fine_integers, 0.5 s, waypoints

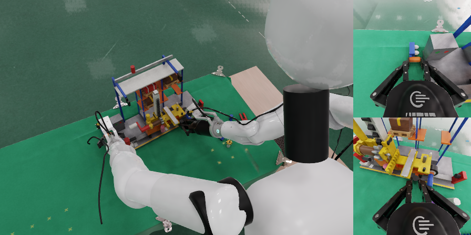R 556 9 47, 71 29 -64, 38 -93 0, 18. L 654 327 17, 72 3 -70, 5 -100 0, 35. Camera -133 351 1196, 52 -24 -82, -42 -91 0
55567,887,4744,-26549,-5182,-12471,1833,65448,32711,1680,-28772,-666,-12169,3546

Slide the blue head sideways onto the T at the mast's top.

55538,850,4746,-26553,-5170,-12473,1188,65471,32726,2966,-28770,-691,-12271,0
